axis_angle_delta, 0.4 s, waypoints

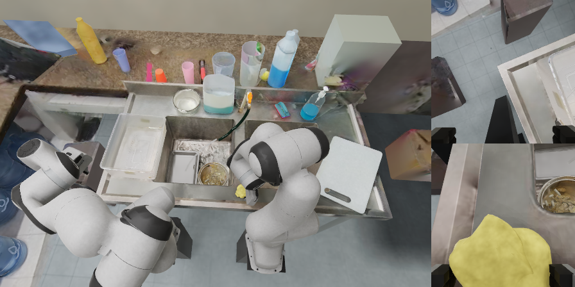R 218 -155 35, -17 29 -94, 98 4 -17, 76. L 118 547 313, 0 0 -100, 93 -37 0, 78. Camera -178 -27 1195, 50 3 -87, 6 -100 0

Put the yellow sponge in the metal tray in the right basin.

right position: 0.3 -0.2 -0.9; rotation: -0.50 0.04 0.87 1.2; gripper: 6.9
left position: 0.0 0.0 0.0; rotation: 0.54 -0.24 0.81 0.1
